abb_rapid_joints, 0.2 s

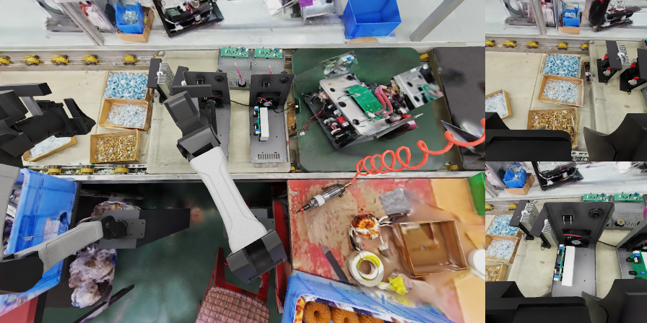R joints 28 83 76 -40 12 20, 338 -92 266, 69 13 -71, 10 -99 -9, 50. L joints 6 74 72 -41 2 3, 341 282 283, 72 4 -69, 5 -100 -1, 62. Camera 82 -227 853, 23 0 -97, -1 -100 0
T_ROB_R: MoveAbsJ [28.1,82.5,75.9,-40.1,12.3,20.0], vmax, fine, tool0;
T_ROB_R: g_MoveTo 49.8;
T_ROB_L: MoveAbsJ [5.9,74.3,72.1,-41.4,2.2,2.6], vmax, fine, tool0;
T_ROB_L: g_MoveTo 61.5;

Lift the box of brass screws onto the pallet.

T_ROB_R: MoveAbsJ [33.2,87.4,78.2,-39.4,17.6,26.4], vmax, fine, tool0;
T_ROB_R: g_MoveTo 49.6;
T_ROB_L: MoveAbsJ [9.2,76.7,68.9,-40.4,5.3,4.3], vmax, fine, tool0;
T_ROB_L: g_MoveTo 55.1;
